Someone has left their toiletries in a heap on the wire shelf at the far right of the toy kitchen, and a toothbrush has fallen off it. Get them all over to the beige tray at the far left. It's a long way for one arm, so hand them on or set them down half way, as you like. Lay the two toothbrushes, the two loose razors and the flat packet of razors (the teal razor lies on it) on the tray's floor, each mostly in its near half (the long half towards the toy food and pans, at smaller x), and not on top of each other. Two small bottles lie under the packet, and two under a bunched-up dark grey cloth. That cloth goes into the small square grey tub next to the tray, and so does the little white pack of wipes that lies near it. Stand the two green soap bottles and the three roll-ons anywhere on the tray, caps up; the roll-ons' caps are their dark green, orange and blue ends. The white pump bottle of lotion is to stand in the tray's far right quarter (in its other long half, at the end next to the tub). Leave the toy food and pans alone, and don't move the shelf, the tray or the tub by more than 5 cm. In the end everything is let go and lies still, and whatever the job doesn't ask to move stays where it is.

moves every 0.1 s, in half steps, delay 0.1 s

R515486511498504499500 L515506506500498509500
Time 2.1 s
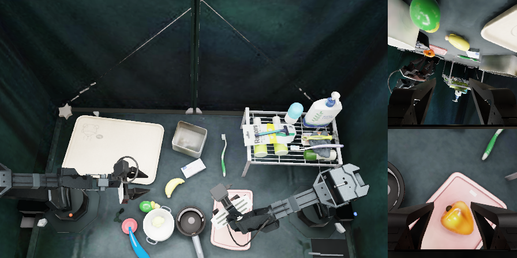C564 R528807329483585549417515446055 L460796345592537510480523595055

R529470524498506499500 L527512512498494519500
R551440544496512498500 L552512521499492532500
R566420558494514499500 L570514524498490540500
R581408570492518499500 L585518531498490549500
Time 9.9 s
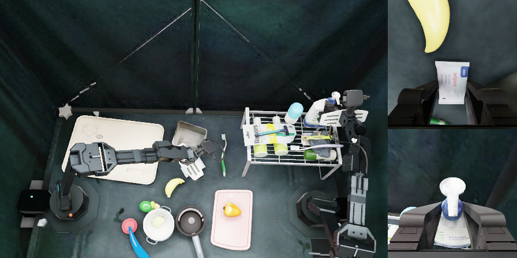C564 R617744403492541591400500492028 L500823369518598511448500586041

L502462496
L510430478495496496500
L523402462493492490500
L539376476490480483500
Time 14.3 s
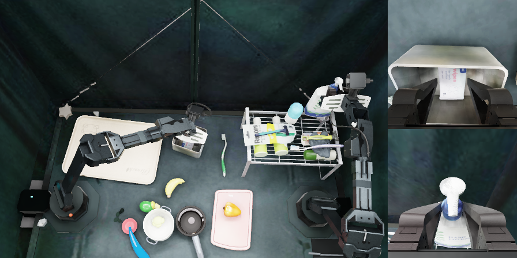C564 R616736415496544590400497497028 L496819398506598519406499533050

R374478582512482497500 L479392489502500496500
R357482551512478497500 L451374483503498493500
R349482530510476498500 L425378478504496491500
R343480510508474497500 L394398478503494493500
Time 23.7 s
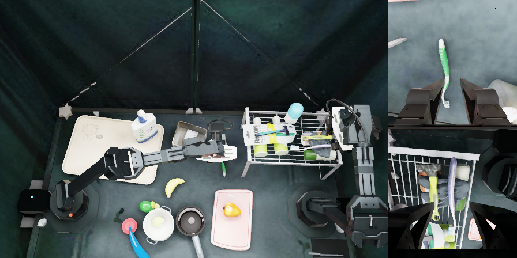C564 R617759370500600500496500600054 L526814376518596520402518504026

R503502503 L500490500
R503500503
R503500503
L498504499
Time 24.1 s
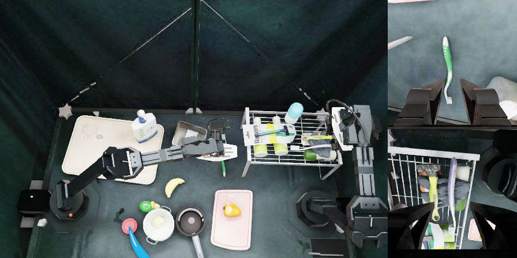C564 R617759370500600500496500600054 L527811376520596520402520504026

hold
L498504499
hold
hold
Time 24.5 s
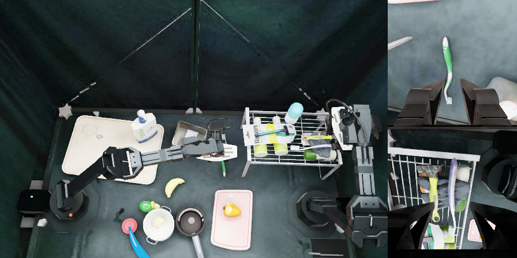C564 R617760370501600499496501600054 L527811376520596520402520504026

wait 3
R502518501500500500494 L508518501
R502536501500500500494 L518534499
R501550498500500500488 L522552501
R502552496500500500488 L523568503500498500500
R500544496500500500488 L518562504
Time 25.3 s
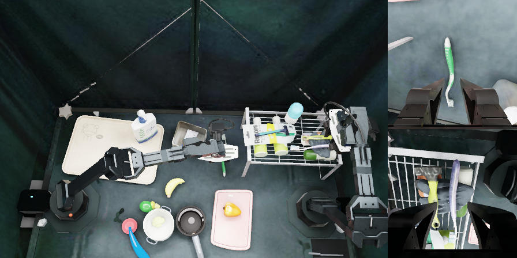C564 R617765371501600499495501600043 L528815377521596520402521504026

R500534496500502500488 L514552504
R502520496500502500491 L510536502
R502510496500500500495 L506528501
R500504496 L504524500
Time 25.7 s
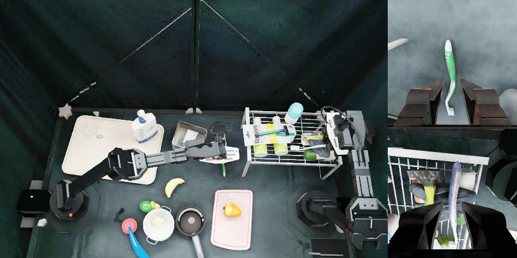C564 R617770371501600499495501600028 L530820377521596520402521503026

R500504496 L504522502
R500502496 L504522502
R500504496 L504520502
R501502498 L503516499
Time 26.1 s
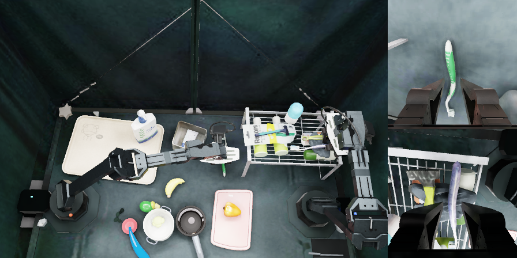C564 R617771371501600499495501600027 L530821377521596520402521503026

L502508501
L501504498
hold
hold
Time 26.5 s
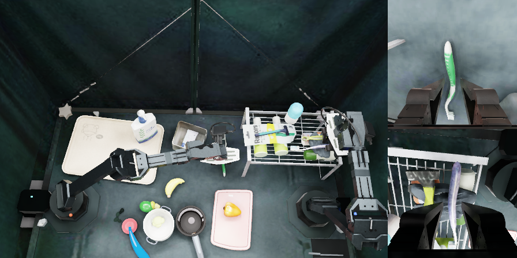C564 R617771371501600499495501600027 L531822377521596520402521503026

hold
R500500500500502500494 L499502497500500500494
R500502500500502500494 L500502500500500500494
R500502500500500500488 L498504499499500502488
R500500500500500500488 L499502497499502502488
R500500500500500500490 L498502499499502502490
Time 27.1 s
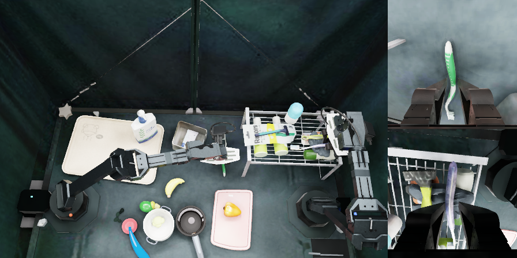C564 R617771371501600499495501600015 L530822377521596520402521503014

R500500500500500500493 L500498500500500500493
R500500500500500500494 L503498499500500500494
R500500500500500500495 L502498501500500500495
R500500500500500500495 L500498500500500500495
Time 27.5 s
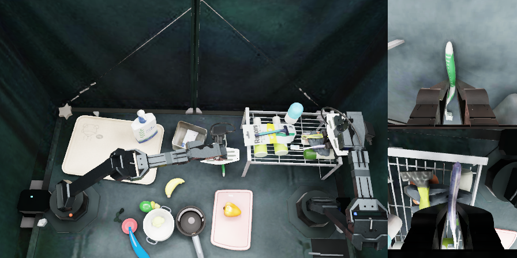C564 R617771371501600499495501600009 L530822377520596520402520503009

R500500500500500500504 L500500500500500500504
hold
hold
hold
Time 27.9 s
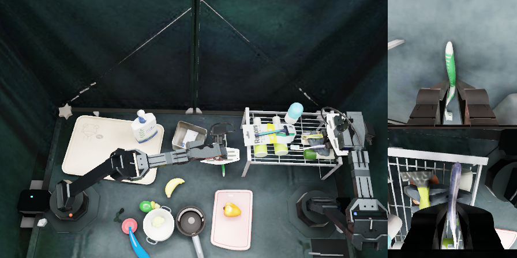C564 R617771371501600499495501600009 L530822377520596520402520503009

hold
R496482500 L498480499
R493464501 L496462498
R460448498498500504500 L481428489501490498500
R425440496499496508500 L465400480504484495500
R388444486498492510500 L435376465508472492500
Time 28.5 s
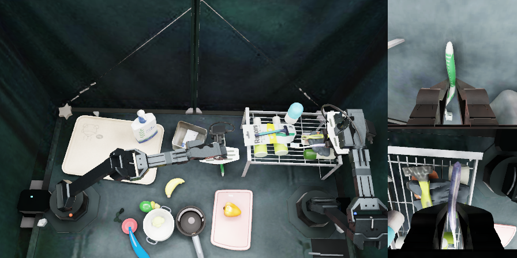C564 R614766370500600498497502600009 L528818376518596521402518500009

R368450477497490512500 L410380456509466495500
R356462476500488511500 L383404457506458496500
R353470477500488511500 L366434461501454498500
R351482481504490511500 L353468472498448499504
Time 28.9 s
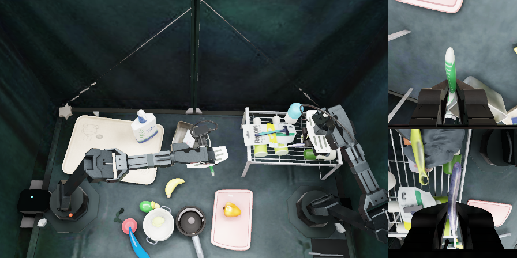C564 R592759366494600495495504600009 L513801369515595528405521478005

R351490487508494512500 L348490477496444500504
R351500487510494513500 L344508482495446502500
R351506487510494513500 L345514484494448504504
R350514482510496513500 L343518490494450504500
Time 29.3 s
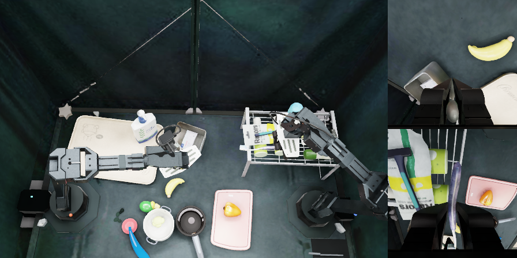C564 R566760364489599498493501600009 L488798364506596529418521447002

R351520481511498514500 L340524495494450504500
R355530478512498512500 L339528504495450502500
R357536477512498512500 L337532514494448504500
R364544477512498512500 L341534520496450505500
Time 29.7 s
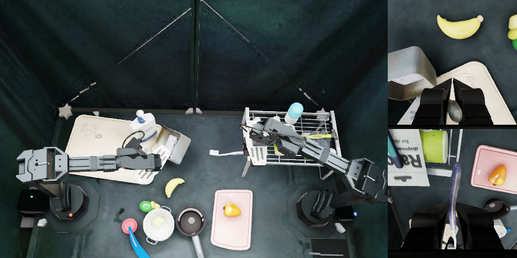C564 R541766362484599504494495600009 L462800362499597526438520424002

R366550476511498514500 L343534520498452505500
R370560478511498514500 L341536524498452505500
R376566478510498511500 L343534525499452506500
R392580483507500505500 L346536522500452509500
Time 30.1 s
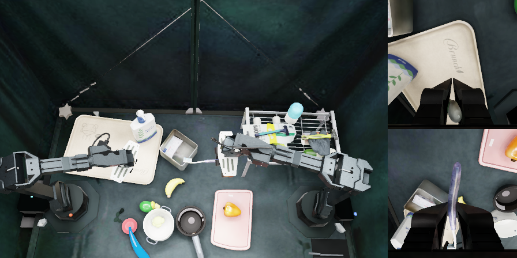C564 R519779359480597510496489599009 L436804366493597524462519410002

R406590489502502501500 L352536518500454509500
R450594509494506489500 L369538510500460511500
R491590525488506477500 L381540502498462510500
R521574531483508473500 L412548496498472510500
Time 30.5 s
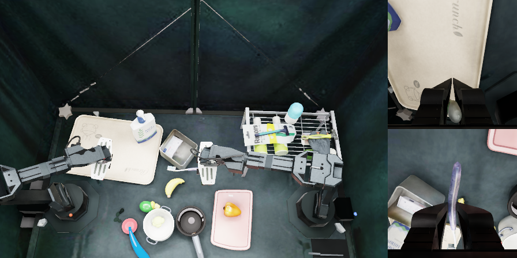C564 R507799359486599510497490599009 L413807370486596523486521403002

R538558538483508475500 L437554494499480508500
R528542525487506485500 L464554493497488507500
R514536513492504494500 L475548491495494507500
R502528501 L480544491494494508500
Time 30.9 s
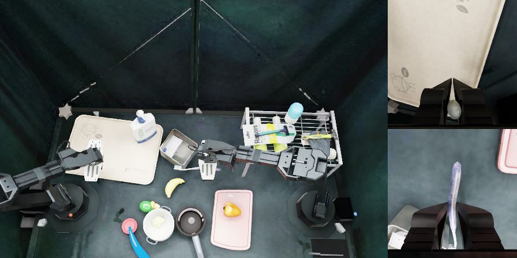C564 R513812364501600501502499600009 L405813370484596523495523403002

R500522496 L482544490493496510500
R498514495 L482542490493496510500
R500512496 L481540489492496508500
R499510497 L481532487492496508500
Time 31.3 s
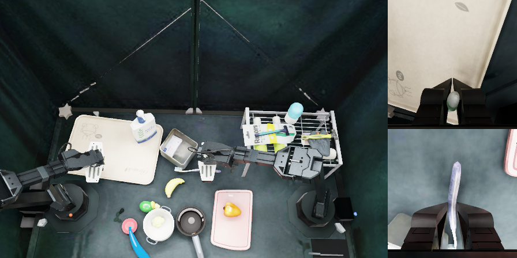C564 R513817364502600500502500600009 L405818370483596523495523403002

R499512497 L481524487492496508500
R499512497 L481520487494496508500
R499510497 L481518487494496508500
L482518490494496508500
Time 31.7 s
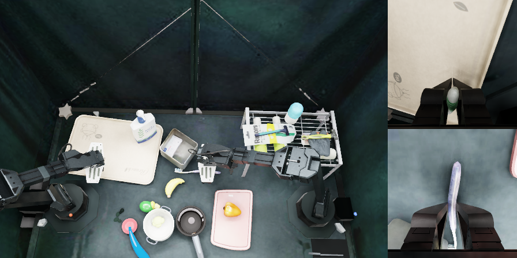C564 R513821365502600500502500600009 L405819370484596523496523403001

R500496496 L482518490494498508500
R502492496 L486514492495498507500
R502492496 L492508494
R502492496 L495504498
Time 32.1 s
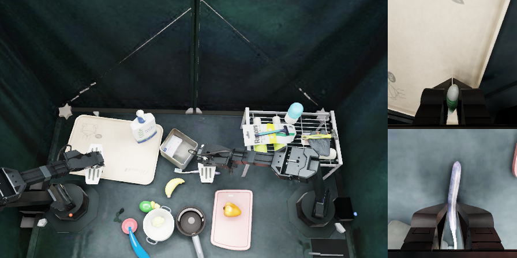C564 R513822365501600500502500600009 L403821369481596521496521402001

R502492496
R502492496
R500492496
R501492498
